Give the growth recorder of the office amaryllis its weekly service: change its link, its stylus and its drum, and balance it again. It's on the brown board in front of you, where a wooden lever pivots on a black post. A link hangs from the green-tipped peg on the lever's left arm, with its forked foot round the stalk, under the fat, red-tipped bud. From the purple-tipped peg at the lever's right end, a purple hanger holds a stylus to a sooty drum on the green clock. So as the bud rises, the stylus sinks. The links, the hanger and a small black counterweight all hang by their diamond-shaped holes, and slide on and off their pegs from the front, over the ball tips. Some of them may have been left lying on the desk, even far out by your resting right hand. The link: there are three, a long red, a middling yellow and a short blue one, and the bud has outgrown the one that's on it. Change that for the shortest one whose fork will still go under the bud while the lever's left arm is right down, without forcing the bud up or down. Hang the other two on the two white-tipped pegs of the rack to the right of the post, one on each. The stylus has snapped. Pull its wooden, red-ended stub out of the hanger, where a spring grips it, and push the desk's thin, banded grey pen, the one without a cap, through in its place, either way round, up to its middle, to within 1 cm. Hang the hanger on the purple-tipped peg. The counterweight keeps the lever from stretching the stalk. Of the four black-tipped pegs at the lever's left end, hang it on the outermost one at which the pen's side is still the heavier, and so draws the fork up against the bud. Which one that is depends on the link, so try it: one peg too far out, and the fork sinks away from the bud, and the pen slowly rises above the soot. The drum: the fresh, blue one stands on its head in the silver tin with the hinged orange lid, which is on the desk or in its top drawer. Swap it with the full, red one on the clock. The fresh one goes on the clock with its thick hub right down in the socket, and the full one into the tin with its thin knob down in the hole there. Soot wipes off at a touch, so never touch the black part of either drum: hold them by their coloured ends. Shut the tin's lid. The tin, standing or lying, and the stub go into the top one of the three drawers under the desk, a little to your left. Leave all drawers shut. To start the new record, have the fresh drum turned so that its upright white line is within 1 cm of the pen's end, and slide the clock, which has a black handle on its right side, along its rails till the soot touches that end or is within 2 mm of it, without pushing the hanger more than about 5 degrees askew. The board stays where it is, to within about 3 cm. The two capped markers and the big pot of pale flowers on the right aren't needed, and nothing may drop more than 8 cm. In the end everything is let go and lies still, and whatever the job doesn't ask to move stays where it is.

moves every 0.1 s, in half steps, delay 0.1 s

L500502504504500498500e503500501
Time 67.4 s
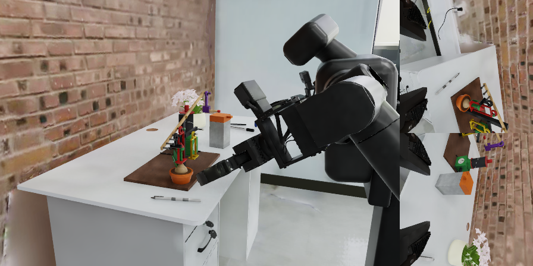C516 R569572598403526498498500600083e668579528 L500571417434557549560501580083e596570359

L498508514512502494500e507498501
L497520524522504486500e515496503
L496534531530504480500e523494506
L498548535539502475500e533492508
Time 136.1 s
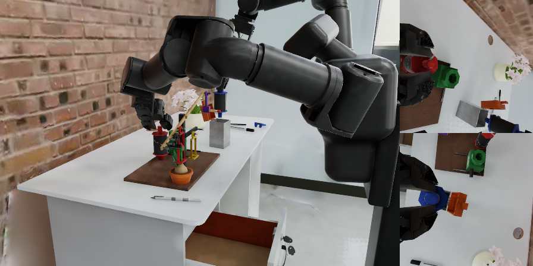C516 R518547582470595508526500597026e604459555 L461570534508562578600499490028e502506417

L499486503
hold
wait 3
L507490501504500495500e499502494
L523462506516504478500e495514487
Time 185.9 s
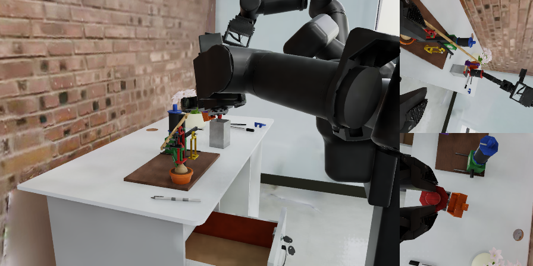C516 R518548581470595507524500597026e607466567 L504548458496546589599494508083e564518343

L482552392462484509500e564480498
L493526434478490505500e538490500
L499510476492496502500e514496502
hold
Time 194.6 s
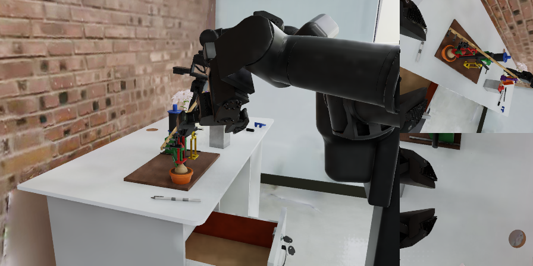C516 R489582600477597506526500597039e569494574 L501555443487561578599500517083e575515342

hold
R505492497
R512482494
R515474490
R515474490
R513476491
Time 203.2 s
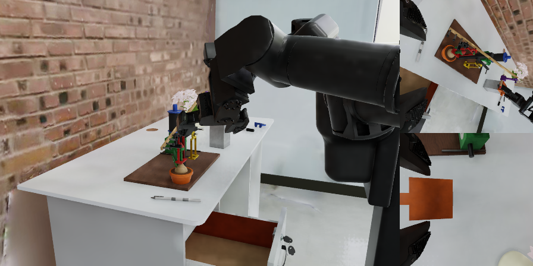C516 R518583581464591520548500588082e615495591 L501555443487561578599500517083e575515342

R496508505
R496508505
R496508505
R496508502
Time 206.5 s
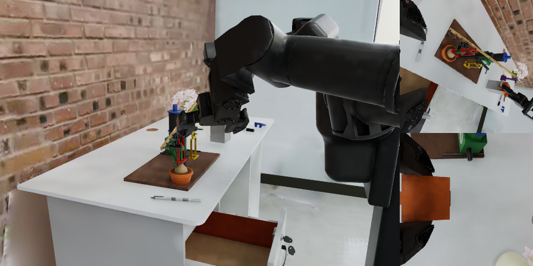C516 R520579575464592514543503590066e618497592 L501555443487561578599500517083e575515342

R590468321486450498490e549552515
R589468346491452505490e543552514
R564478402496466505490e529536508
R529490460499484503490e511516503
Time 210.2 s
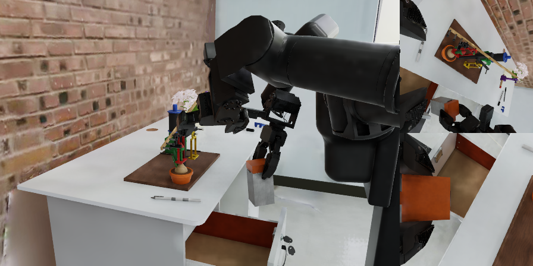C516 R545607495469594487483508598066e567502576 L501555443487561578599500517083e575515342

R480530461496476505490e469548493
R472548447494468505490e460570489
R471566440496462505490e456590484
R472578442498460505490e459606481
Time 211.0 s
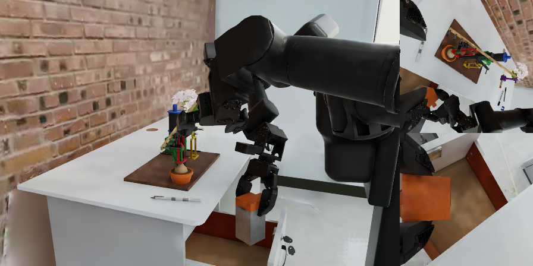C516 R535634476470591471436503576066e555534569 L501555443487561578599500517083e575515342

R494568483506484503490e500572478
R497542490504492503490e502544486
R500516496e502516495
hold
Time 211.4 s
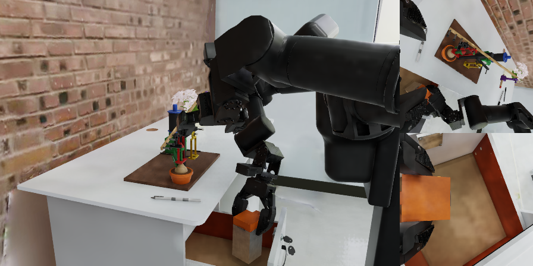C516 R534644474471591472430500572066e555546566 L501555443487561578599500517083e575515342

hold
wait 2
R499502498
R499506498
R499510498
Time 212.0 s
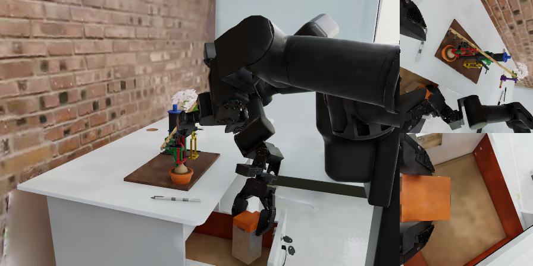C516 R534644474471591472430500572066e555546566 L501555443487561578599500517083e575515342

R502512499
R502510499
R502510499
R502508499
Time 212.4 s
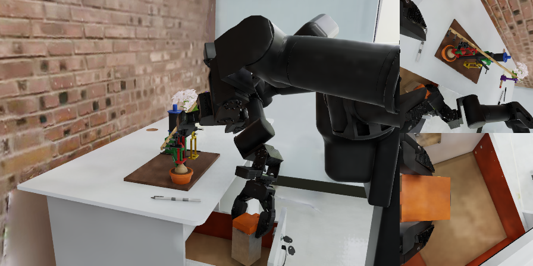C516 R534646473471591472430500572066e555547565 L501555443487561578599500517083e575515342

R503508501
R503510501
R503512501
R503512501
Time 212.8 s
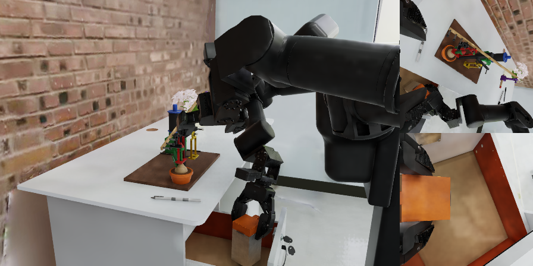C516 R534648474471591472430500572066e555548565 L501555443487561578599500517083e575515342

R502508499
R502504499499500498514
R502502499499500498513e506508503
R501500502500500500511e506508503
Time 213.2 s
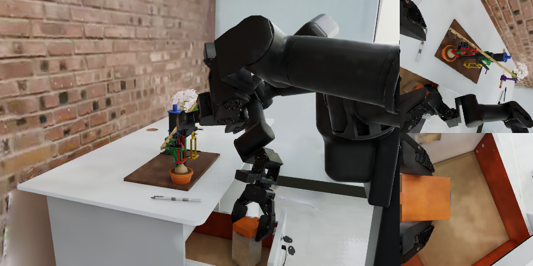C516 R534648473471591471430501571072e555549565 L501555443487561578599500517083e575515342

R502502504502500499506
R502504504
R504504503
R503504505
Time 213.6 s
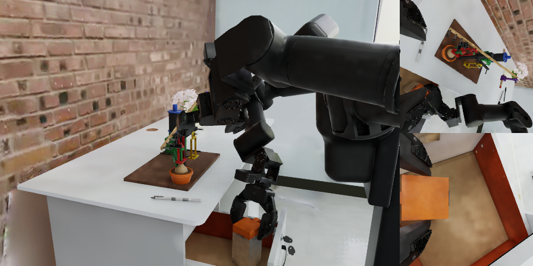C516 R533648473471591471430500571078e556548566 L501555443487561578599500517083e575515342

R505502504
R504502503
R504504503
R505504504
R505502504
R504502503
R504504503
R505504504
R505502504
R504502503
R505504504
R505504504
R504502503
R504502503
R506480508e504488512
R515438517e508464528
R515426517e508456529
R508458507e504476516
R506492503
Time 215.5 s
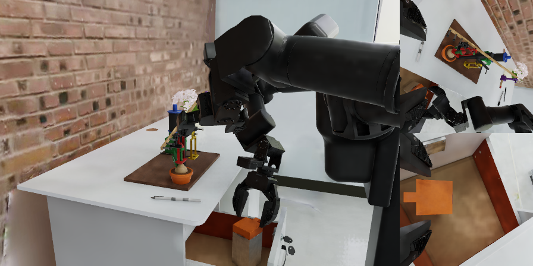C516 R535638475471591471430500571078e557544569 L501555443487561578599500517083e575515342

R506502503
R505502504
R506502503
R505504502
R504504503
R504502503
R504504503
R504504503
R504502503
R504502503
R504504503
R505504504
R507498510501504497500e506498508
R516482528499516494500e517490525
R528460546498528488500e535478545
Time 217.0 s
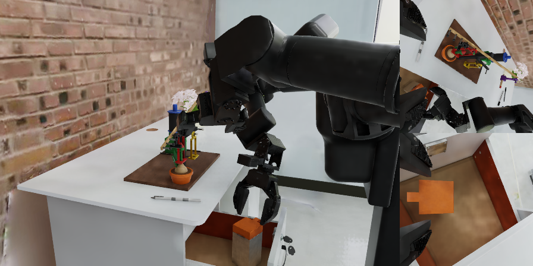C516 R537636478471592472434502575078e559542572 L501555443487561578599500517083e575515342

R540444565501538484500e548470558
R552434574503544480500e560466564
R566432576504544478500e571464563
R571434572505540479500e574464556
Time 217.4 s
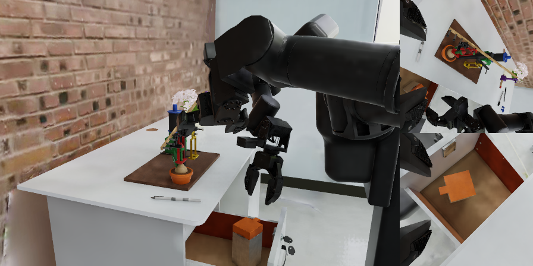C516 R547624493478596483462508592078e570536583 L501555443487561578599500517083e575515342

R573440563505534479500e570470547
R563454548505526484500e558478533
R539472527504514491500e534488518
R518490509502504495500e513496507
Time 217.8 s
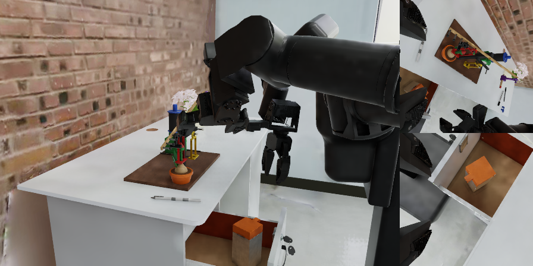C516 R559614503487599490482508598078e581532591 L501555443487561578599500517083e575515342

R505498502
R504500503
R504500503
R504502503
R504502503
R504502503
R504502503
R504502503
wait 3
R495496503501502502500e501496502
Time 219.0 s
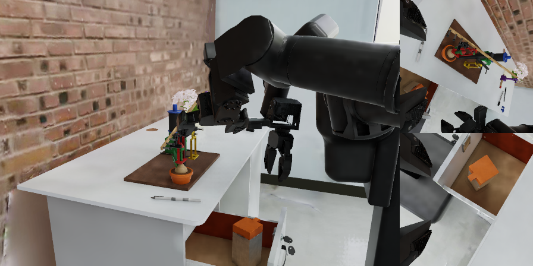C516 R560614504488599490482508598078e582530591 L501555443487561578599500517083e575515342

R474488516504506507500e503480501
R448476529506512512500e504460503
R423460542509516518500e508442503
R402442555510520524500e514430502
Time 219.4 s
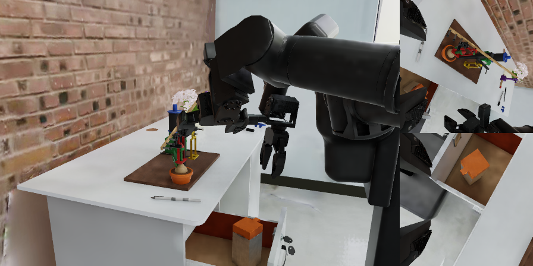C516 R550609509480598496489502599078e583524592 L501555443487561578599500517083e575515342

R391424563511524530500e523420501
R387408569511528535500e530416498
R387392569509528536500e538416496
R395378568508528537500e546420492
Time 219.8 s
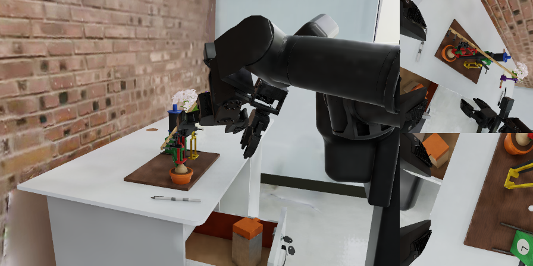C516 R528592523459591508508494600078e589508591 L501555443487561578599500517083e575515342

R405370565505528540500e552426491
R420370559504526538500e554436490
R437378553501522533500e551448489
R451390541499518530500e546458490
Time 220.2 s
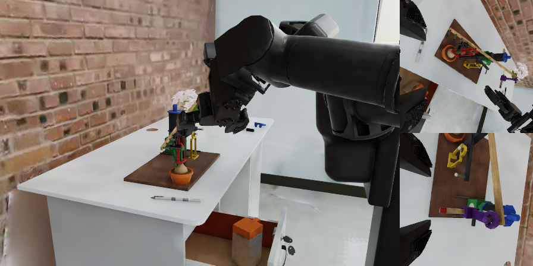C516 R512566535440577520528497596078e598496590 L501555443487561578599500517083e575515342

R468414530500514522500e535470493
R481448516500508513500e521484496
R493480508498502505500e510494497
R499496503
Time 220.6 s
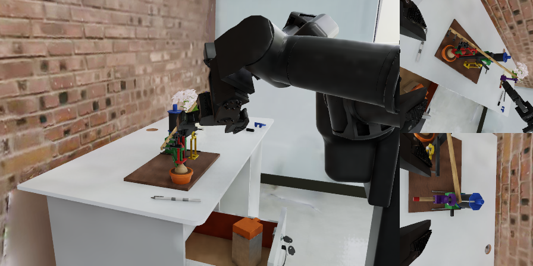C516 R507555539433571524534500594078e603491589 L501555443487561578599500517083e575515342

hold
hold
hold
R496502500500500500460
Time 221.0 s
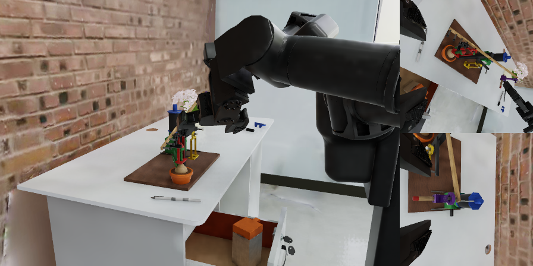C516 R507555539433571523534500594078e604491589 L501555443487561578599500517083e575515342

R492506502500500500460
R490508503501500502460
R491510505501500502475
R492510502500500500490
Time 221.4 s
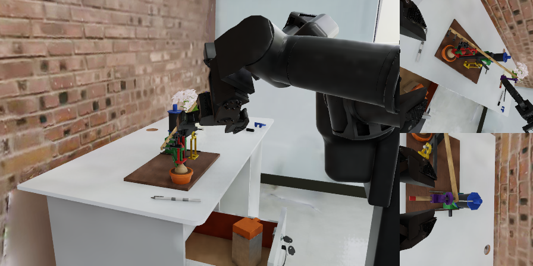C516 R506556540433570524534500594036e603491589 L501555443487561578599500517083e575515342

R494508501
R492506502
R495506503
R495506503
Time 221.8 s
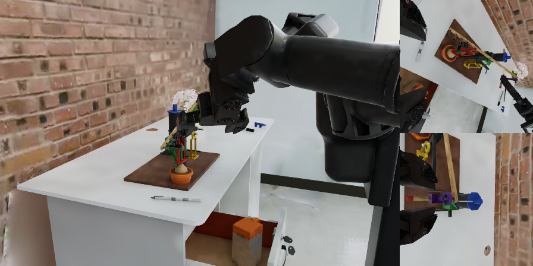C516 R505557540433570524534500594033e602491589 L501555443487561578599500517083e575515342

R494506501
R492506502
R492508502
R492508502
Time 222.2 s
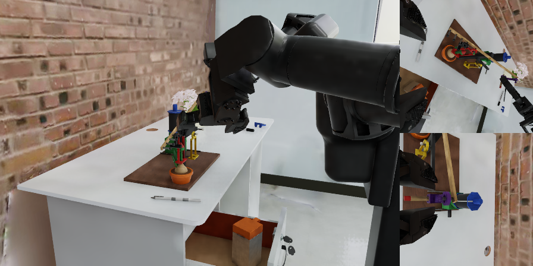C516 R503558540433570524534501594033e601491588 L501555443487561578599500517083e575515342

R494508501
R495506503
R496504502500500500466
R498502501500500500466
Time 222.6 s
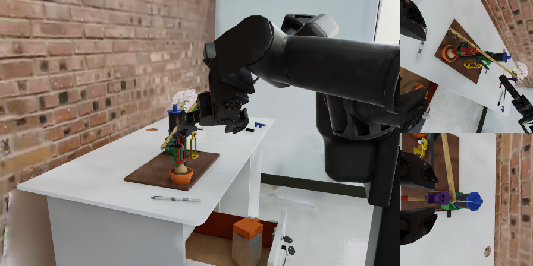C516 R503559541433570524534501594024e600492588 L501555443487561578599500517083e575515342

R497500499501500502476
R499500498501500502483
R502502499500500500482
R502502499500500500482
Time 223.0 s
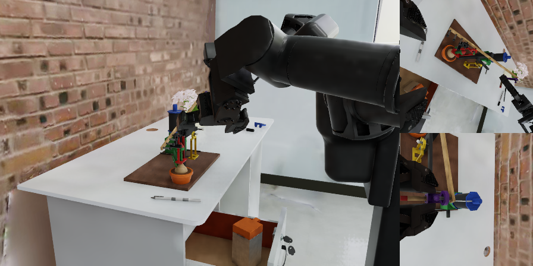C516 R502559541432570524534501594018e600492588 L501555443487561578599500517083e575515342

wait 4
R499494498
R499488498
R499490498
R497494499
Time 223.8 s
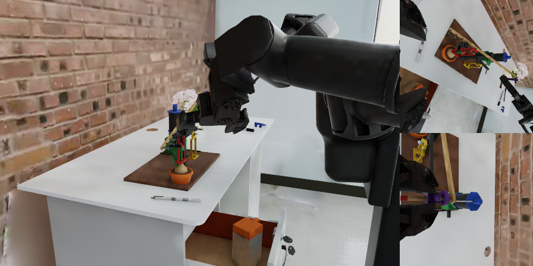C516 R502558540433570524534501594018e600491588 L501555443487561578599500517083e575515342

R498496501
R498496501
R498496501
R498496501
R498496501
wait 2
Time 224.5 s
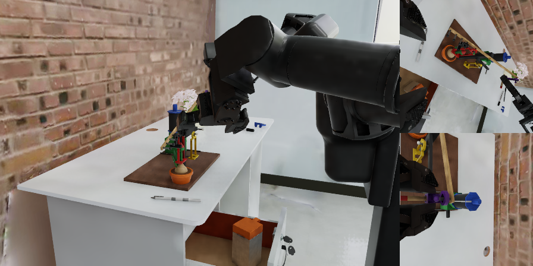C516 R502558541432570524534501594018e601491588 L501555443487561578599500517083e575515342

hold
R506500499
R510502497
R512502496
R512502496
R510502497
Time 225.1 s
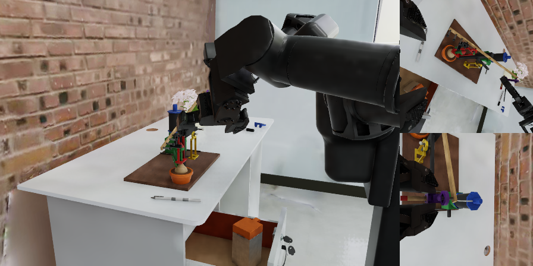C516 R504558540433570524534501594018e601492589 L501555443487561578599500517083e575515342

R510502497
R510502497
R509502495
R509502495
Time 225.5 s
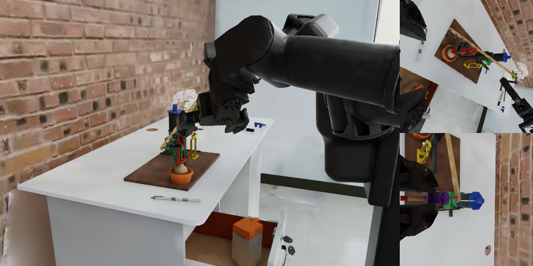C516 R506558540432570524534501594018e602492589 L501555443487561578599500517083e575515342

R509502495
R512500496
R512500496
R509500495
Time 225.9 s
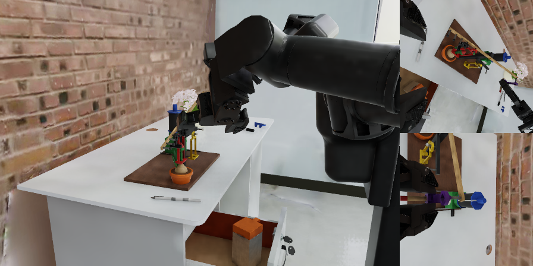C516 R508558539433570524534500594018e603492589 L501555443487561578599500517083e575515342

R509502495
R505500497
Re503492496
hold
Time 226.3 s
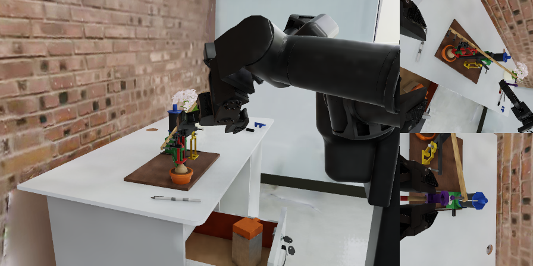C516 R508558539432570524534501594018e603492589 L501555443487561578599500517083e575515342

hold
R501504497
R501504497
hold
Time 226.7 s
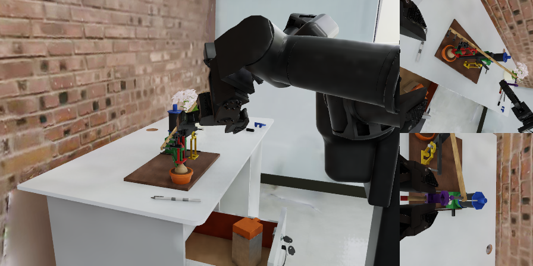C516 R508558539432570524534501594018e604491589 L501555443487561578599500517083e575515342

hold
L498498501e497502499
L495496507504496500500e497508499
L487490518512490501500e498518496
L484488526516486501500e496526497
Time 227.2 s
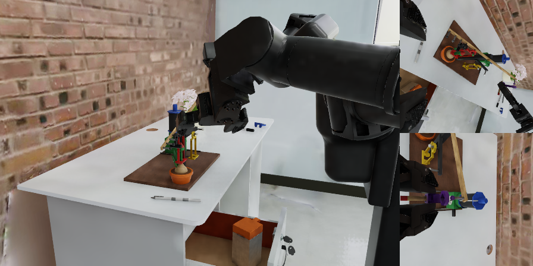C516 R509558539432570524534501594018e604491589 L500554444483558579598500521083e575517342

L485486532518482500500e494532497
L484484535519480497500e492536497
L485484537520478494500e486540498
L486486539519478493500e484542499
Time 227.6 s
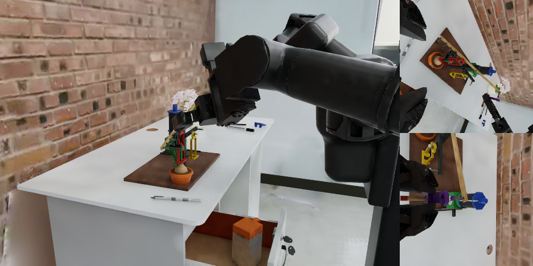C516 R509558539432570524534501594018e604491589 L495551451471548583593494536083e573524341

L490488537518478491500e482542500
L495492534515480490500e483542502
L502498530512482489500e481540503
L506502529510482488500e479536504
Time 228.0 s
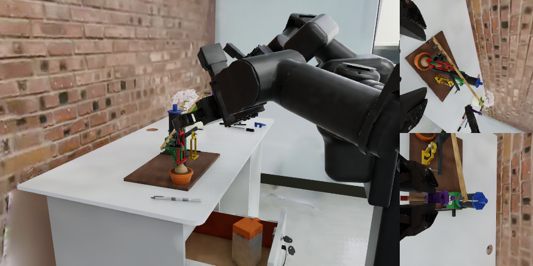C516 R509558539432570524534501594018e604491589 L493550457460542582585483550083e569532342

L511506526507486487500e478532505
L515508524503490487500e476526506
L515510519501490488500e476522506
L516510514500494491500e482518505
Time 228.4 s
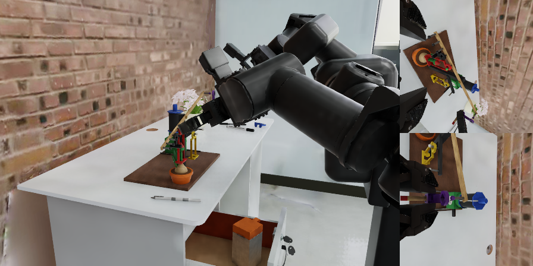C516 R509558539432570524534501594018e604491589 L495552461455544578577474559083e565537343

L514508511499496494500e488512504
L508504507e490506503
L505500504e494502501
hold
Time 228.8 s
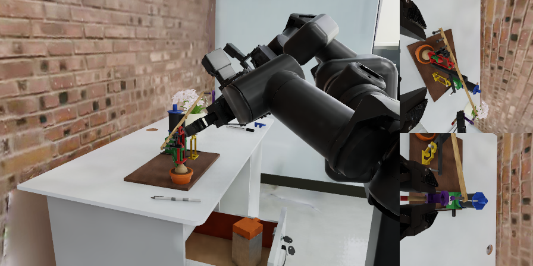C516 R509558539432570524534501594018e604491589 L496553462455545577575472560083e563539343

hold
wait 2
L498498505e491496500
L492494520500498500500e472488503
L483488533498494501500e449476506
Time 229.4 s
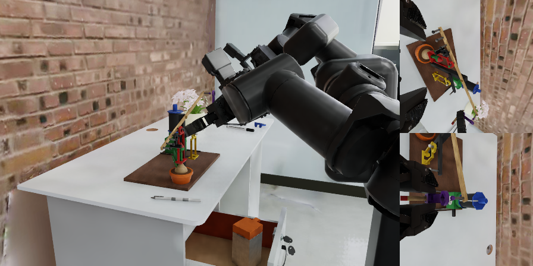C516 R509558539432570524534501594018e604491589 L496553464454545577574472561083e560537344

L479488547498492501500e430464513
L479492556497490499500e416454521
L483504558492486497500e407444533
L487518554487482496500e401436544
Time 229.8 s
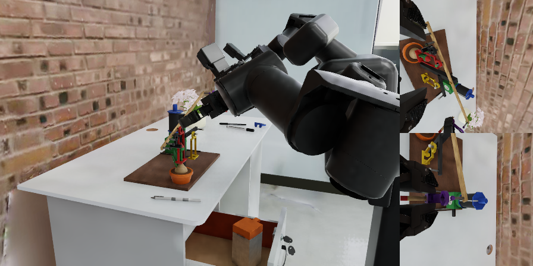C516 R509558539432570524534501594018e604491589 L490551474447547570568474569083e544528349

L491534543483480493500e405432556
L494544528478476491500e412428566
L495550507474474493500e422426572
L499552494472474494500e437432573
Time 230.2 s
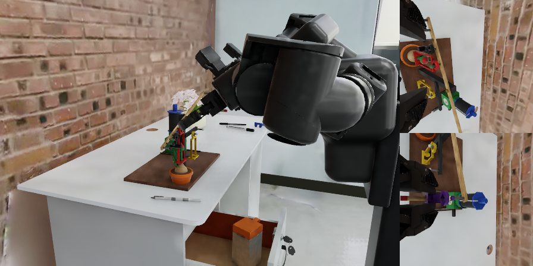C516 R509558539432570524534501594018e604491589 L487559479438560551552483584083e527515360

L499550480471474497500e447440572
L501540477474478498500e459450564
L501530477479482499500e474464550
L502516486487490500500e484478531
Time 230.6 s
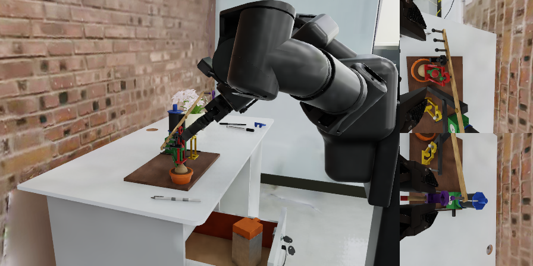C516 R509558539432570524534501594018e604491589 L487567474432568527536498593083e518505372

L503508494e495492512
hold
hold
hold
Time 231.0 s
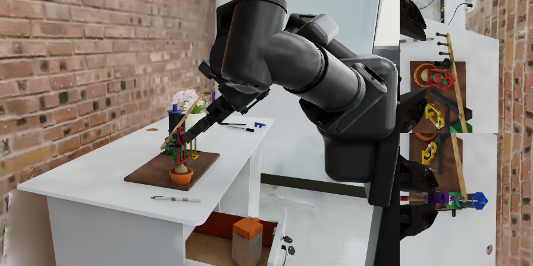C516 R509558539432570524534501594018e604491589 L487568473432569525535501594083e516503375

hold
L496504502500500500460
L492508502500500500460
L490510503500498500460
L490510503500498500460
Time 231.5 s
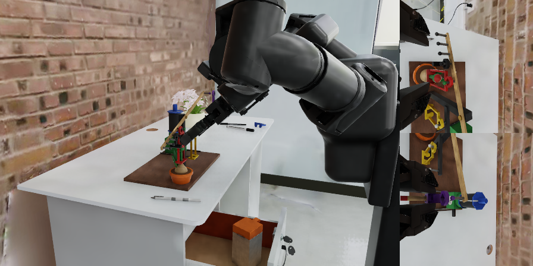C516 R509558539432570524534501594018e604491589 L486569474432569525535501594050e516503375

L492508502500500500474
L492508502500500500485e502484508
L492508502500500500493e501480511
L494504501
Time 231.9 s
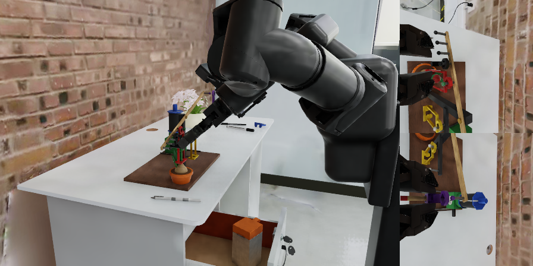C516 R509558539432570524534501594018e604491589 L485571474432569524535501594025e516502376

L494504501
L493504504
L493506504
L493508504
